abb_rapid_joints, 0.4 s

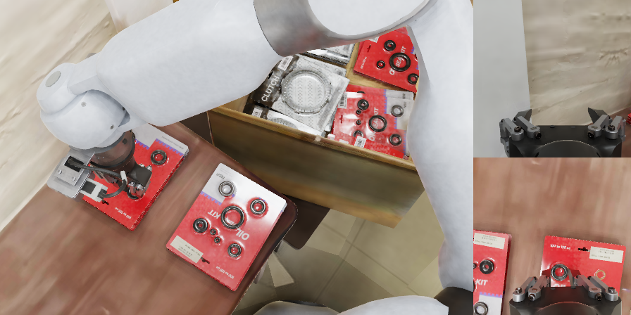R joints -121 -84 78 88 56 -24 -57, 449 20 41, -3 4 -100, 88 48 -1, 27. L joints 99 -63 -73 -134 -41 34 21, 421 341 152, 94 -23 -27, -24 -97 1, 90. Camera 148 32 857, 28 -22 -94, -61 -79 0
T_ROB_R: MoveAbsJ [-120.8,-83.7,77.6,87.7,56.4,-23.9,-57.2], vmax, fine, tool0;
T_ROB_R: g_MoveTo 27.3;
T_ROB_L: MoveAbsJ [99.3,-62.8,-72.7,-134.4,-40.7,34.2,20.6], vmax, fine, tool0;
T_ROB_L: g_MoveTo 89.8;

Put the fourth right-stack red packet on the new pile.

T_ROB_R: MoveAbsJ [-120.7,-83.6,77.6,88.0,55.9,-23.8,-56.9], vmax, fine, tool0;
T_ROB_R: g_MoveTo 63.7;
